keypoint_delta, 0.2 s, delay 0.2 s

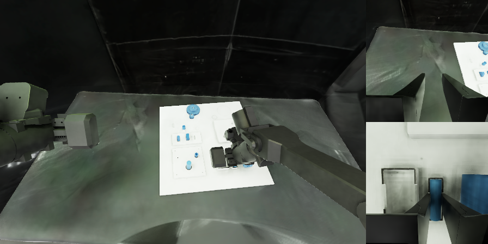R 176 521 218, -2 97 24, 100 0 9, 11. L -252 283 205, 2 66 75, 100 -2 0, 21. Camera 551, 0 81 59, 100 1 0

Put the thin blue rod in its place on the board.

R500500500485500500513500502 L500500500504500500495500500
